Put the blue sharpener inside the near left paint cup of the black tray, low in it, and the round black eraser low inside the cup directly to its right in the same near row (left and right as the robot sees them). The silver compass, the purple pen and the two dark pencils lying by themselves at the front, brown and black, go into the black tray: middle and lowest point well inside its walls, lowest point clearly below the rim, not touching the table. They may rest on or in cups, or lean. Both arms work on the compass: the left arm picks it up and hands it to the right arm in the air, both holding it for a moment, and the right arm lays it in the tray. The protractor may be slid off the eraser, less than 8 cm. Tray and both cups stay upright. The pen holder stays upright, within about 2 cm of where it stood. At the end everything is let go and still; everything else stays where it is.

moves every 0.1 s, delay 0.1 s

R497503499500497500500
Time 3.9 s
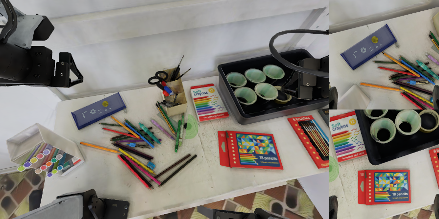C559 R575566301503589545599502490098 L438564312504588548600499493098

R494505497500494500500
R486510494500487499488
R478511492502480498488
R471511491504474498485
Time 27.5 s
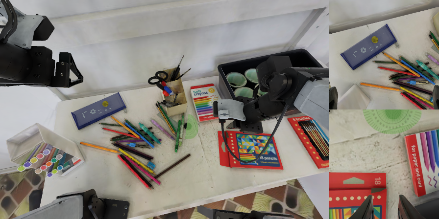C559 R547615304471595514504487599027 L438564312504588548600499493098

R470499479500488502500
R470499479499489503500
R467500477499488503500
R460502473498485503500
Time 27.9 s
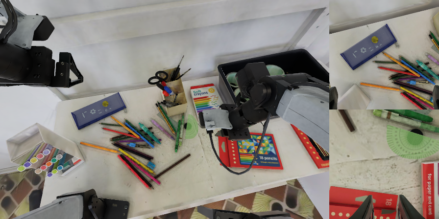C559 R537617298470595506490490599027 L438564312504588548600499493098

R470500478499489503500
R471500479499490503500
R468501477498489503500
R462503473497487503500
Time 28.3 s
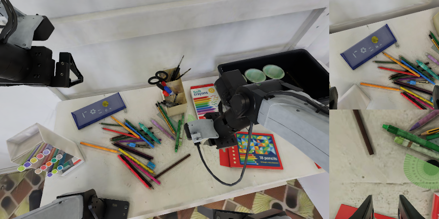C559 R527619291469595498476494597027 L438564312504588548600499493098

R471502480498490503500
R471504480498490503500
R468506479497489503500
R463508474495487503500
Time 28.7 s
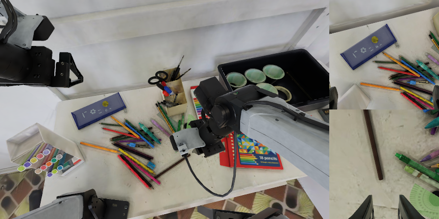C559 R517620285469595493463495593027 L438564312504588548600499493098

R472506479496491503500
R476509483497492503500
R479512485497493503500
R481515484496493502500
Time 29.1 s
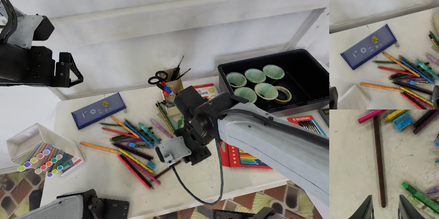C559 R507623280469594486453497588027 L438564312504588548600499493098

R484514484496494502500
R486510486497495502500
R490507488498496502500
R494507491498498502500
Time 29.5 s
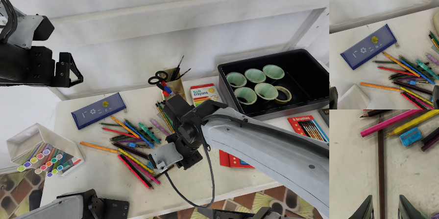C559 R503627277470594482448500585027 L438564312504588548600499493098

R496508493
R497509493
R498509492
R498508492
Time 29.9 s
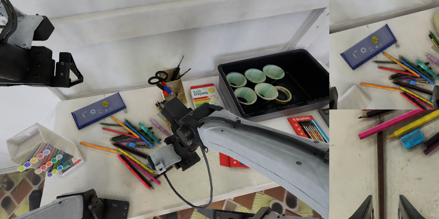C559 R502630277470594482448500585027 L438564312504588548600499493098

R498507492
R497504493499498502500
R497502493499498502500
R497500493
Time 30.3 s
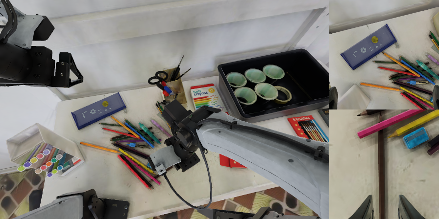C559 R502632276470594482448500585027 L438564312504588548600499493098

R498500493
R498500493
R498499495
R498498498
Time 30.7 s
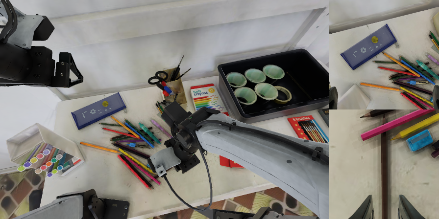C559 R502632275470593480447501585027 L438564312504588548600499493098

R499498499
R499498500
R500498500
R499497501
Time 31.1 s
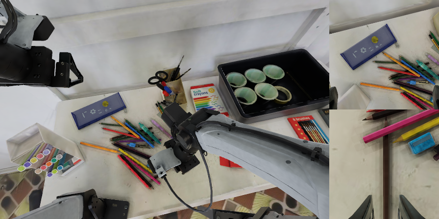C559 R502632274469593480447501585027 L438564312504588548600499493098

R500498501
R500498501
R500498501
hold
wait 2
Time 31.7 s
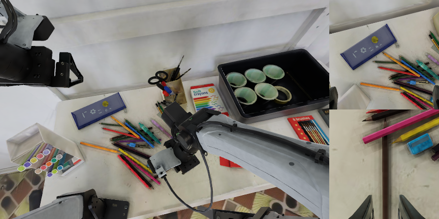C559 R501632275469593480447500585027 L438564312504588548600499493098

R500504500
R500508501
R501513500
R501515499
R502517498
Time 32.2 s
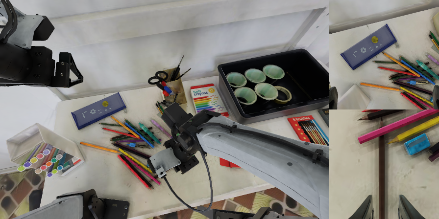C559 R501633275467593482446497584027 L438564312504588548600499493098

R503516497497500498500
R503516496496500497500
R503516497497500498500
R502515498497500498500
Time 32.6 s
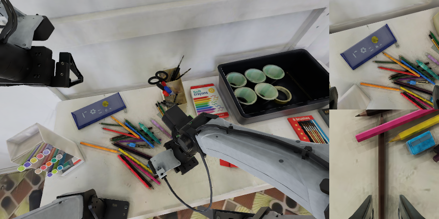C559 R501636275467593483446497584027 L438564312504588548600499493098

R503514497497500498500
R503514497497500498500
R503512497497501498500
R503510497497501498500
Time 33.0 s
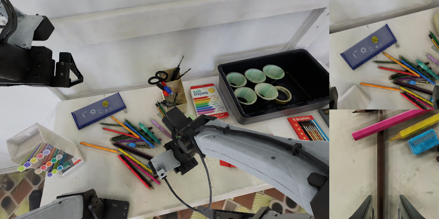C559 R501638275467593483446497584027 L438564312504588548600499493098

R502508497497501498500
R502508497497501498500
R502508498497501498500
R502508497497501498500
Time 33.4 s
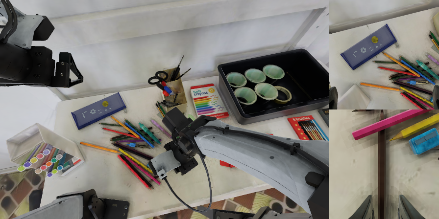C559 R501639275467593482446497584027 L438564312504588548600499493098

R502506498497501498500
R501503499
hold
hold
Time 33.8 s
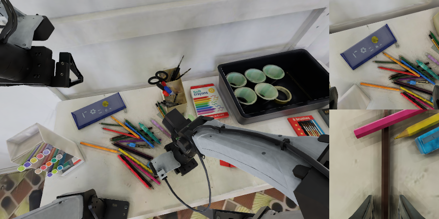C559 R501640275468593480446499584027 L438564312504588548600499493098

hold
R500500501500500499473
R500500501500500500473
R500500502501500500493
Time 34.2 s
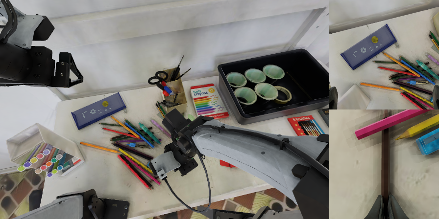C559 R501640274468593480446500584007 L438564312504588548600499493098

R500500502501500500494
R500500502501500500494
R500500502501500500494
R506499505
R511498509
R518494513
R524490517
